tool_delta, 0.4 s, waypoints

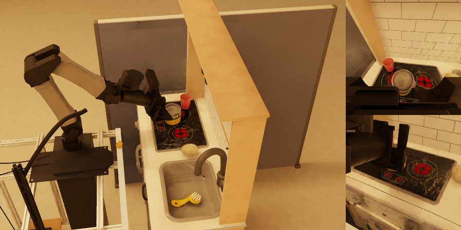R -25 959 1132, 89 39 23, 26 -1 -97, 74. Camera 1074, 0 65 76, 100 0 0

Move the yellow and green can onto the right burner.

R488500530500499500500
